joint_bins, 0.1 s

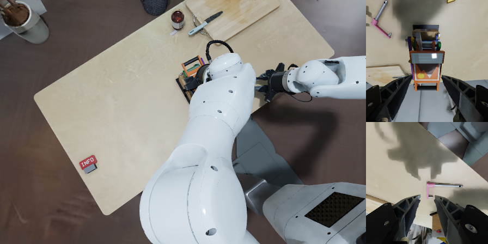R joints -23 -19 -7 -117 -97 -39 20, 404 -196 71, 41 21 -89, -57 82 -8, 29. L joints -35 -81 49 -94 4 -9 -40, 514 16 201, 45 -2 -89, 5 100 0, 64. Camera 304 207 903, 14 -9 -99, -52 -85 0

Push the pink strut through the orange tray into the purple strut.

127 123 127 134 127 130 127 89 128 128 128 128 128 128 128 207
